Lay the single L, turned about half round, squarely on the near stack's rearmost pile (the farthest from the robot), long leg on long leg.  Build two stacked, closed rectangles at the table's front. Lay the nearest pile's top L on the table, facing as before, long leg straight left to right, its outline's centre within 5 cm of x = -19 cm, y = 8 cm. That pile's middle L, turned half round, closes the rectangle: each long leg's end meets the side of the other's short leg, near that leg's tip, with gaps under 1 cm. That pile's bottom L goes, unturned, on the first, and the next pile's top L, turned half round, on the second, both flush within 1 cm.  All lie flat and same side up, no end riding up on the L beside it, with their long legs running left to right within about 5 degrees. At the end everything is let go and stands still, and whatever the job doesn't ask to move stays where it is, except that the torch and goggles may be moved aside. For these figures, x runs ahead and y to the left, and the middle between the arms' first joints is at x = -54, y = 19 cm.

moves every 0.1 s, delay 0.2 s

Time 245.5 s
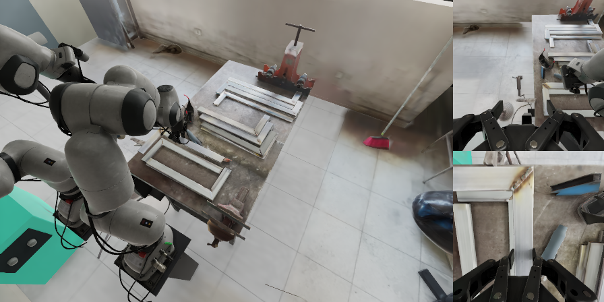C556 R432729422500600500549500587039e428584333 L361646428525586544587500451089e306602286

R500498498
R500498498
R497509492
R494520487
R494520488
R493525489
R493526492
R494526495
R495525498
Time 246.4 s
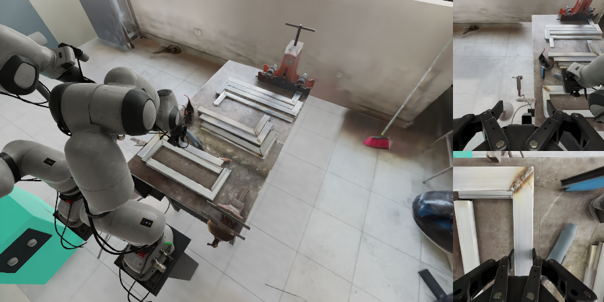C556 R431733416500600498549501587039e428585334 L361646428525586544587500451089e306602286

R496523500
R498518503
R498517504
R498517504
R498516504
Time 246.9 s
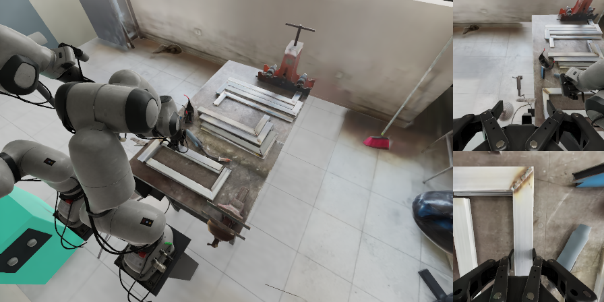C556 R430739414500600498549501587039e428586337 L361646428525586544587500451089e306602286

R498514505
R498511505
R499509505
R499507505
R500507505
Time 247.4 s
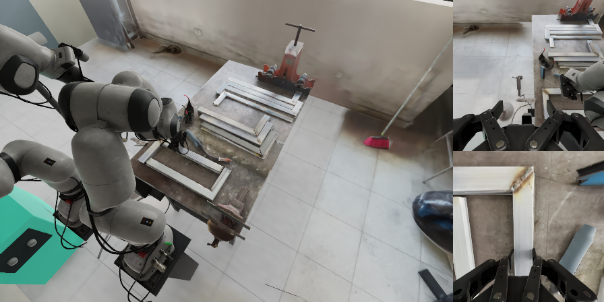C556 R429741414500600498549501587039e428588338 L361646428525586544587500451089e306602286

R502508502
R503507500
R505505499
R504504499
R503504499
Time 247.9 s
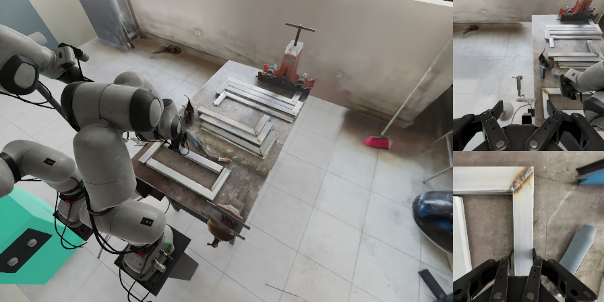C556 R430742415500600499550500587039e429588339 L361646428525586544587500451089e306602286

R502504499
R501503499
R501503499
R501502500
R501502500
R501502499
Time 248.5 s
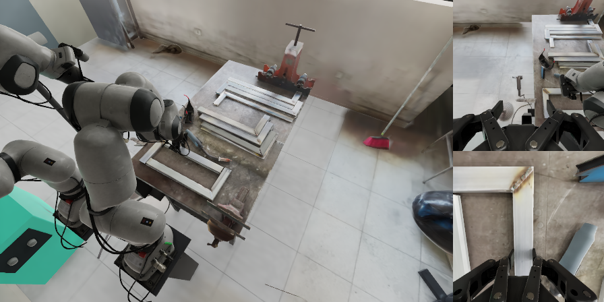C556 R431743415500600500550500587039e429588340 L361646428525586544587500451089e306602286

R501502499
R501501499
R501501500
R500501500499500500515
R499501500499500500515
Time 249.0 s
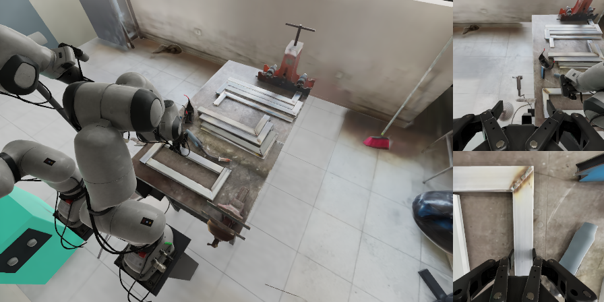C556 R431743415500600500550500587039e429589340 L361646428525586544587500451089e306602286

R499501500499500500515
R499501500499500500507
hold
hold
hold
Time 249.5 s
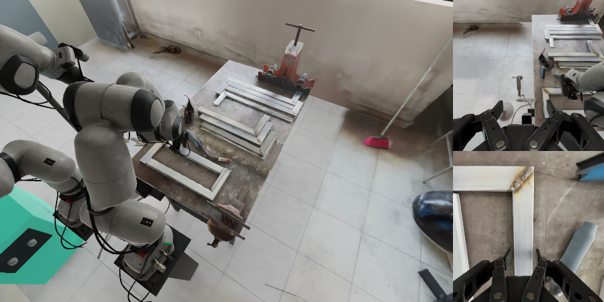C556 R431743414500600500550500587054e429588339 L361646428525586544587500451089e306602286

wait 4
R500486500500501500500
R500472499500502500500
R502460491500511500500
R505451482501519500500
R506447474501526500500
R505448466501529500500
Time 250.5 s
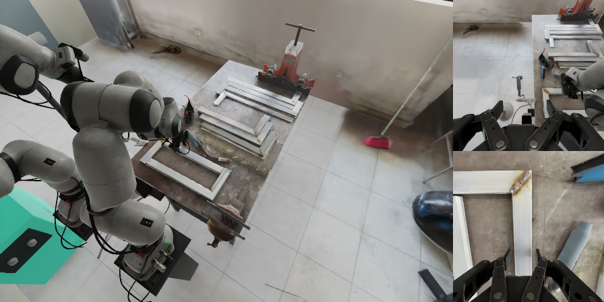C556 R432738415500600499555501584054e428586335 L361646428525586544587500451089e306602286

R504449461501530500500
R504451459501531500500
R504452459501531500500
R505452460502531500500
R506453461502531500500
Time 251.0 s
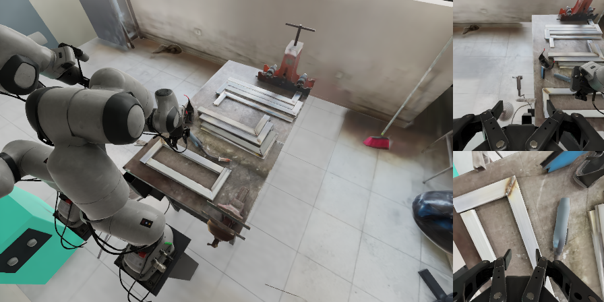C556 R434723408500600498577501564054e425579321 L361646428525586544587500451089e306602286

R506453461502532500500
R505454461502532500500
R505454462502532500500
R503460466502528501500
R502466470503524501500
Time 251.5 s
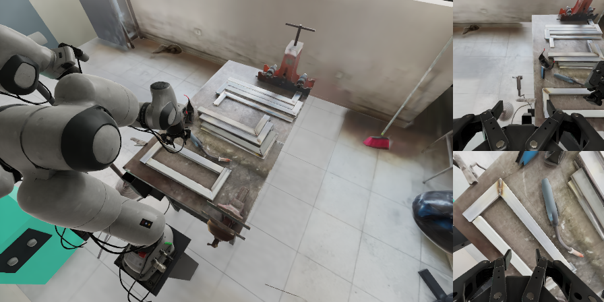C556 R437706397501600498596500529054e419574302 L361646428525586544587500451089e306602286

R500478477503517501500
R498488483503511501500
R497495487502507502500
R496499490501505502500
R496500492501505502500
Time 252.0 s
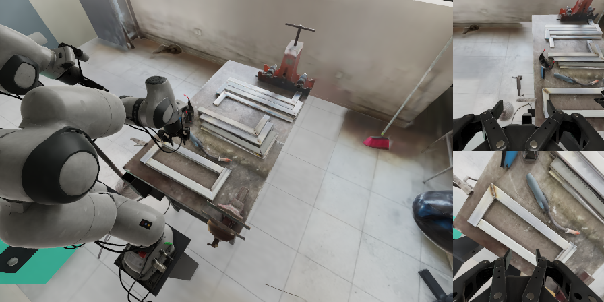C556 R439698392502600499599498512054e415573290 L361646428525586544587500451089e306602286

R497499493502504502500
R497498494502503502500
R498498496
R498498498
R498499500
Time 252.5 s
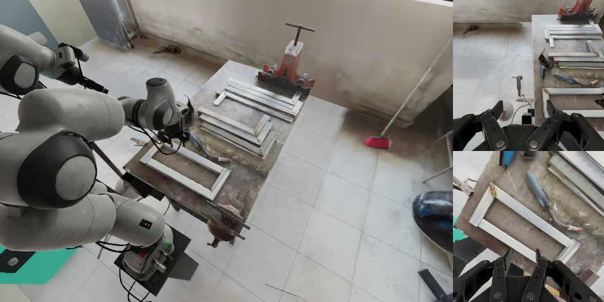C556 R438698389500600499600500508054e415573288 L361646428525586544587500451089e306602286

R498500502
R498501503
R499502503
R500502503
R501502502
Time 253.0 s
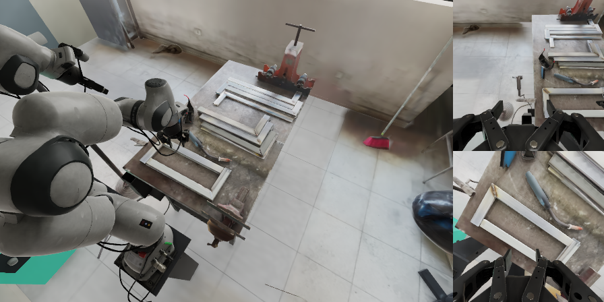C556 R438697389500600500600500508054e414573286 L361646428525586544587500451089e306602286

R501502502
R501502502
R500502501
R500502501
hold
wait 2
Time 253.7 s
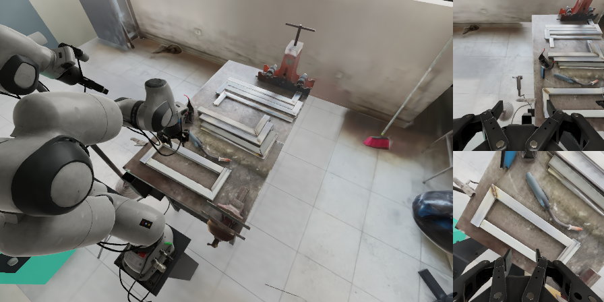C556 R438697389500600500600500508054e415573286 L361646428525586544587500451089e306602286

hold
hold
hold
R500498501
R500498501
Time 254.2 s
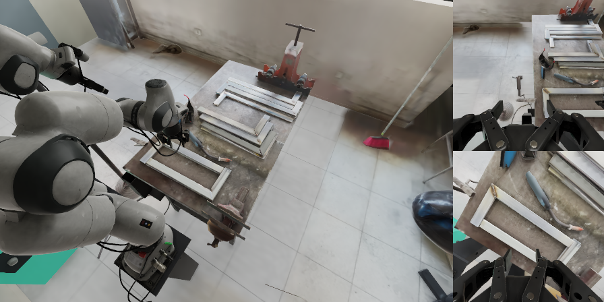C556 R438698389499600500600501508054e415573287 L361646428525586544587500451089e306602286

R501498501
R501498501
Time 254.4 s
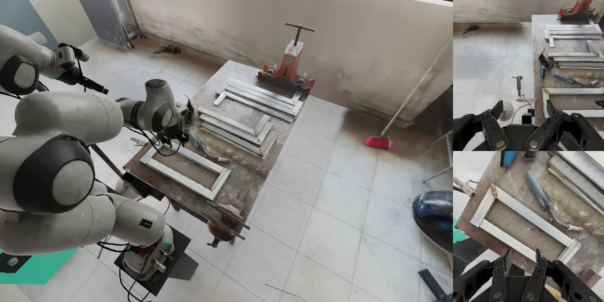C556 R438698389499600500600501508054e415573287 L361646428525586544587500451089e306602286

done
